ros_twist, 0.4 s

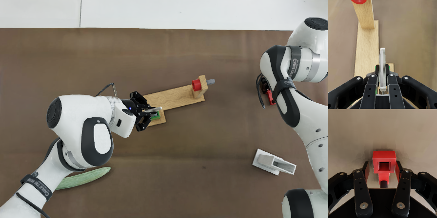R 657 -434 17, -32 -7 -94, 21 -98 0, 50. L 552 57 142, 12 -59 -80, -98 -21 1, 14. Camera 454 24 877, 14 -1 -99, -1 -100 1

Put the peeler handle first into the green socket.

right_twist: {linear: {x: -0.001, y: 0.000, z: -0.010}, angular: {x: 0.01, y: -0.01, z: 0.00}}
right_gripper: {position: 0.050}
left_twist: {linear: {x: -0.001, y: 0.000, z: -0.024}, angular: {x: 0.00, y: 0.00, z: 0.01}}
left_gripper: {position: 0.000}
